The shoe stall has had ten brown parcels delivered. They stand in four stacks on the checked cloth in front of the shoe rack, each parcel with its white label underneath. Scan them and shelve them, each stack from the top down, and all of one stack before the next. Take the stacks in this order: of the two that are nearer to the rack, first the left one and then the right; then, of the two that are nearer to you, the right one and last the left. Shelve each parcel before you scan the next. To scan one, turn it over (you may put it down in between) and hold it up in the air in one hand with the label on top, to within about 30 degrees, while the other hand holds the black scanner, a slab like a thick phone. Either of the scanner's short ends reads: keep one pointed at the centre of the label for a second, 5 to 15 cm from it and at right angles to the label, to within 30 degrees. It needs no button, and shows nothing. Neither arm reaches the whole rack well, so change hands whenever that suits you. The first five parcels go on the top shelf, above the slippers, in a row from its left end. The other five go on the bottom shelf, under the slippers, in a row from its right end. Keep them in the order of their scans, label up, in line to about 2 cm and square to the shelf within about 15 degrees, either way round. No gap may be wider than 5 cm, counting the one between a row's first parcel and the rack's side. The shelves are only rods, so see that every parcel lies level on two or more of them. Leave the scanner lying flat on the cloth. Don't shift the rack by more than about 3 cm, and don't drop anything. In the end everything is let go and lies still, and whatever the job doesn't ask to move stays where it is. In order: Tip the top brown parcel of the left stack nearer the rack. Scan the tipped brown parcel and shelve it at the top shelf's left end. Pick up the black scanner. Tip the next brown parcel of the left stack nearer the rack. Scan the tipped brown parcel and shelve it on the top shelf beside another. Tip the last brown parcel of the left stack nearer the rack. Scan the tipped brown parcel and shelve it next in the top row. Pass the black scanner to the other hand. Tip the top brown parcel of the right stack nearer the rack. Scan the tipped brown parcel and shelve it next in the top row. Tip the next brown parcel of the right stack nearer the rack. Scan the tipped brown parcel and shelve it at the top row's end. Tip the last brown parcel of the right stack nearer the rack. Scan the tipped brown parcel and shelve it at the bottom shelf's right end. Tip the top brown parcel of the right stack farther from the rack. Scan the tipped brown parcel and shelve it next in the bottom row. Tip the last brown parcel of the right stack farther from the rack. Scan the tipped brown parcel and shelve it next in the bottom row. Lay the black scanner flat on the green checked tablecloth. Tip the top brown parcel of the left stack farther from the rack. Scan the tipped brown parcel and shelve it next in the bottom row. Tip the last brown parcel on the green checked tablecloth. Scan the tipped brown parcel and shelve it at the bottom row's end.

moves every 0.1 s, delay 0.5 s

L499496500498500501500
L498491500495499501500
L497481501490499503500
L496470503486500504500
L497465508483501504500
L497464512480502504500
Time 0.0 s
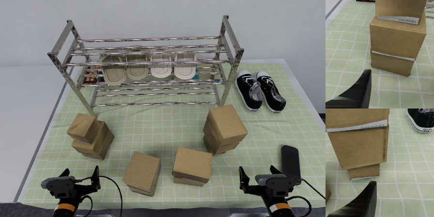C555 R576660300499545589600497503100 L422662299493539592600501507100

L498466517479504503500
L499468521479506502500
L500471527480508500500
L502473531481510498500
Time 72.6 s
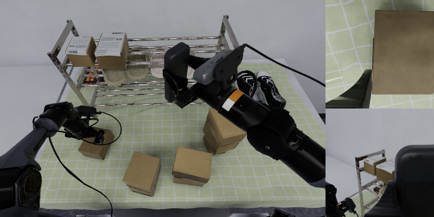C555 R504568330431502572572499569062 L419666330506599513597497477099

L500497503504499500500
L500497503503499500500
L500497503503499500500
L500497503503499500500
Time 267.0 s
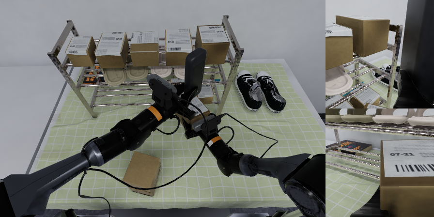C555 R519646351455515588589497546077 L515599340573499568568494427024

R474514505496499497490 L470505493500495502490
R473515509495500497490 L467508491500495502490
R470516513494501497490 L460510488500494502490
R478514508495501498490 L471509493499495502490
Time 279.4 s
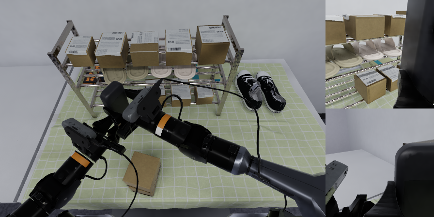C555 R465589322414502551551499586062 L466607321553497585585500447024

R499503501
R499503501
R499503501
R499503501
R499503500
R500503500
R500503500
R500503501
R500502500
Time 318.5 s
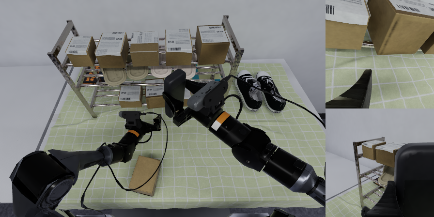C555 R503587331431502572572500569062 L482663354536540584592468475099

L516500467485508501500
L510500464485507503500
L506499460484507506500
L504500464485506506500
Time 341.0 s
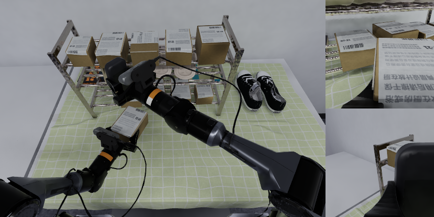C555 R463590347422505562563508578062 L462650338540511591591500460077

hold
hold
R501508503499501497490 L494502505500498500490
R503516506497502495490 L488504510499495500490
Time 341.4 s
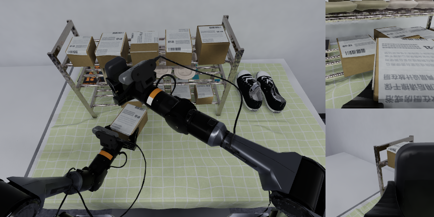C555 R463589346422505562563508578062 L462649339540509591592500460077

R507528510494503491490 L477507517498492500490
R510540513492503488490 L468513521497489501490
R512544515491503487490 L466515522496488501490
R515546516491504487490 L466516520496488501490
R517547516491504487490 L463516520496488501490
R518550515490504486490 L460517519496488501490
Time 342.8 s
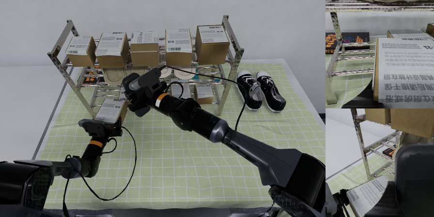C555 R472614353431536563569506572062 L437656353512514598599500487077

R519539505491503490490 L486509518500496499490
R521539504490503489490 L491507522501497499490
R524541502489503488490 L494506529503498499490
R528546501488504487490 L495505537504499499490
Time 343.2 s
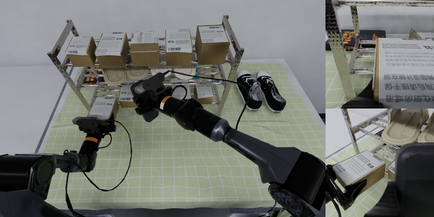C555 R477624354438548562572505569062 L429658359504514599600501496077

R531550499486504486490 L496506536505499499490
R532551497486504486490 L496507534504499499490
R533549495486504486490 L497508532504499499490
R534548493486504486490 L497511526
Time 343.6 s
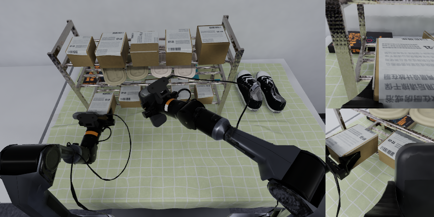C555 R483633355445559559575504566062 L427659368502512599600501498077

R535547491485503486490 L498513521
R535545490485503486490 L497514516
R537545487484503486490 L497513510
R537544484484504487490 L497513505
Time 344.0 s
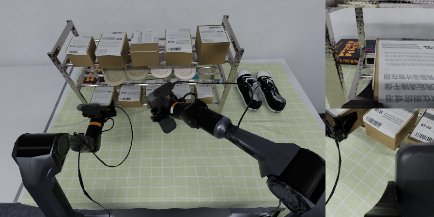C555 R492645354455572552578503563062 L426660380501505600600501499077

R537542483484504487490 L498512502
R538541481483504487490 L498509501
R539540479482503487490 L497506500
R538538478482503487490 L497506500
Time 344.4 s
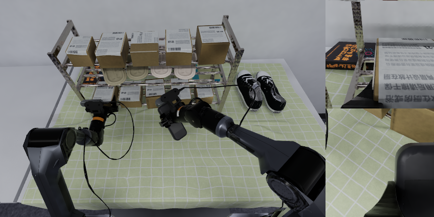C555 R502656352466583544580502560062 L426663386501503600600501499077

R538538475481503487490 L497506500
R538538472481503487490 L498506500
R533534474483503488490 L498505499
R528536478483502489490 L498505499
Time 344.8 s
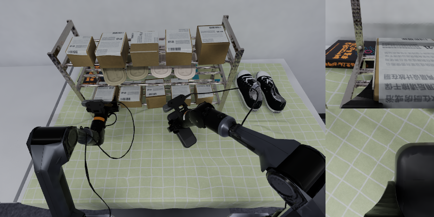C555 R512665347477592533583501556062 L426665387501504600600501499077

R522536481484502490490 L499504499
R519532484486501491490 L499503499
R515529486488501492490 L499503499
R511526489489501493490 L500503499
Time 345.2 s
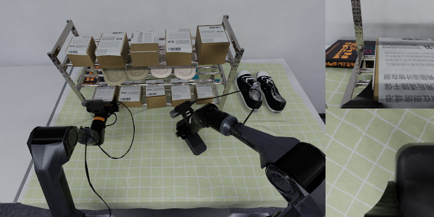C555 R521673342487597519584501554062 L426665387501504600600500499077

R510523491490500494490 L500503499
R510521491491501494490 L500503499
R510519490491501495490 L500503499
R510516490492501495490 L500503500
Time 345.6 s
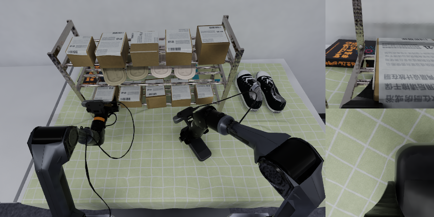C555 R525681339493599509585501552062 L426665387501504600600500499077

R510516490492501495490 L500502500
R510516490492501495490 L500502500
R510517490491501495490
R510515489492501495490
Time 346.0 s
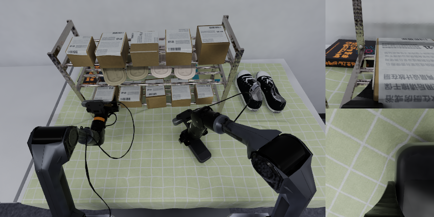C555 R525685339496600506585501553062 L426665387501504600600500499077

R510512489493500495490
R510510489493500496490
R510509489493501496490
R510509489494500496490
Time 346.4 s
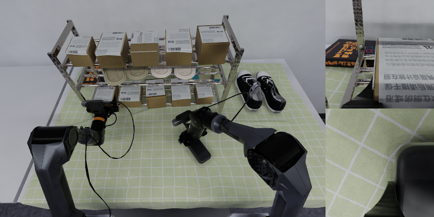C555 R525688339497600504585501552062 L426665387500504600600500500077

R510509489494501496490
R509508491495501497490
R507506493496500497490
R504504495497500498490
R502502497
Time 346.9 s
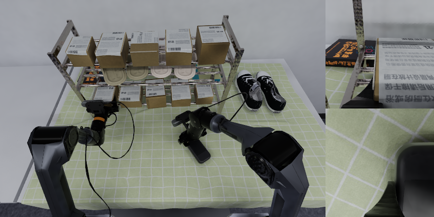C555 R525689339497600502585501552062 L426665387500504600600500500077

hold
hold
hold
R501500499500500500524 L500500500499500500514
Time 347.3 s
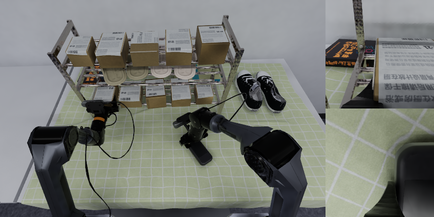C555 R527690337500600498585501552062 L426665387500504600600500500077

R501500499500500500524 L500500500499500500514
R500500499500500500519 L500500500499500500510
L500497500
L500496500
L500496500
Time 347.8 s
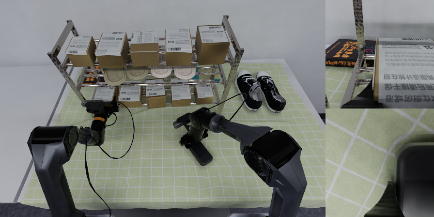C555 R527690337500600498585501552065 L426665387500504600600500500080

L500496500
L500496500
L500497500
L500497500
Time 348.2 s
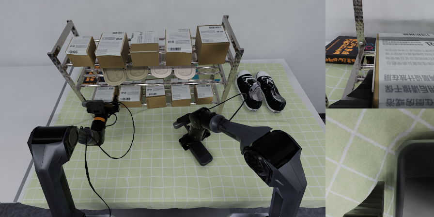C555 R527691336501600497586501552084 L426666387500506600600499500090

L500497500
L500498500
hold
R500495501 L500500496
R500490500 L500501493499500501500
R501478500 L500500484498500501500
R502468499 L501498478497500500500
R508461500502502501516 L501496470497500500500
R515458501504504503516 L501495465497500500500
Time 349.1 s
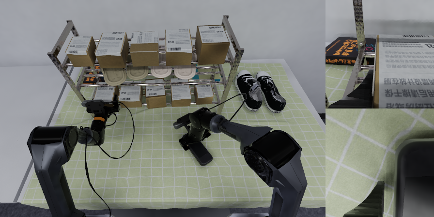C555 R527690336500600497586501552084 L426666387500506600600499500090

R515469501504504503508 L501496472
R521473498506506503500 L500491472497500500500
R527475495507507504500 L500487470497500501500
R527476496508507504500 L500487470496500501500
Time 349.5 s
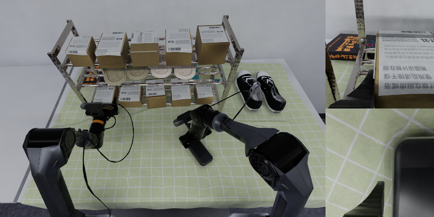C555 R527682336499600499586501552092 L426665380500509600600500500090

R531473497512508506500 L500484466492499501500
R535471495514510507500 L499480461488498502500
R535473492515510506500 L500482457486499502500
R532477491514509505500 L502487457485500501500
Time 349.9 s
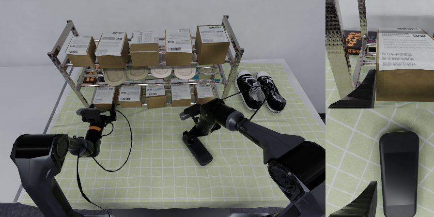C555 R534671335496600506588501547099 L426661370500511599600500500090

R527481492512508505500 L505493460485501501500
R525484491511508504500 L507498459485502500509
R524486491512507503500 L508502457486502500509
R524487490512507503500 L509504455486503499505
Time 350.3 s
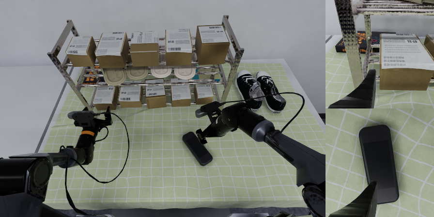C555 R545661333491597521593501537099 L424652358497519598600502502090

R517491494508505503500 L507506469490503500500
R514492495508505502500 L508509472491503499500
R512494494507504502500 L509509473492504499500
R512494494507505502500 L509509473492504499500
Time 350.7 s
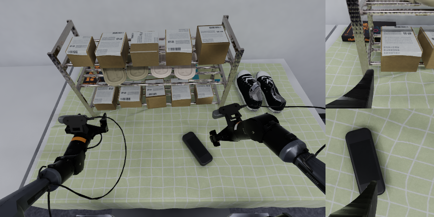C555 R554655329489593535596500529099 L425647344498531595600502501098

R512495495506504501500 L508509476492504499500
R510495496506504501500 L508508480493503500500
R507496498505503501500 L506507485494503500500
R506497499504503501500 L505507488495502500500
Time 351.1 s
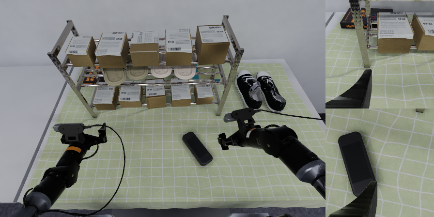C555 R560652326489589544597500524099 L427647334500539592600501499099

R505497500503502501500 L505507489496502500500
R505497500503502501500 L505507489496502500500
R505498500503502501500 L505507490496502500500
R505498499503502500500 L505507490496502500500
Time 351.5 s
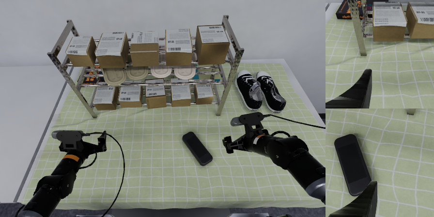C555 R563651323490586550598500520099 L428648327503544590600500496099

R504498500503501500500 L504507491496502500500
R502498501 L503506494497502500500
R501498502 L503506497497501500500
R501499502 L502505498
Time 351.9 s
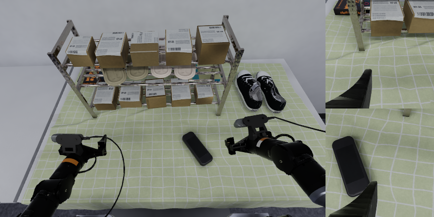C555 R565650322490585552598500518099 L429648324505546589600500495099

R501499502 L502505498
R501499503 L502505499
R501499502 L502503499
L501502499
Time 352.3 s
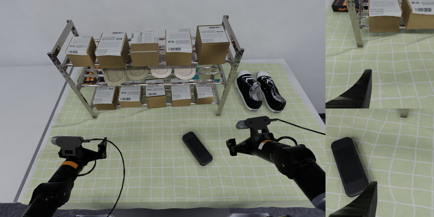C555 R565650321490584554599500517099 L429649322505547588600500494099

hold
hold
hold
hold
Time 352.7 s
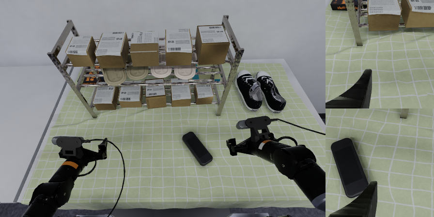C555 R565650322491583554599500517099 L430649322506548588600500494099

hold
hold
hold
hold
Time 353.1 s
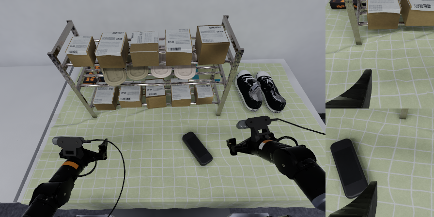C555 R566650322491583555599500517099 L430650321506548587600499493099

hold
hold
hold
hold
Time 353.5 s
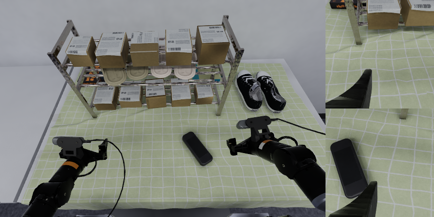C555 R566650322491583555599500517099 L430650321506548587600499493099

hold
hold
hold
hold
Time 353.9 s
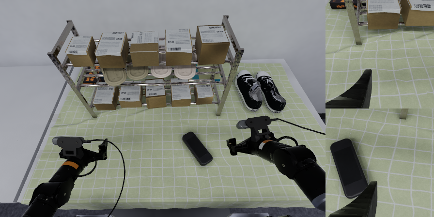C555 R566650322491583555599500517099 L430650321506548587600499493099

done
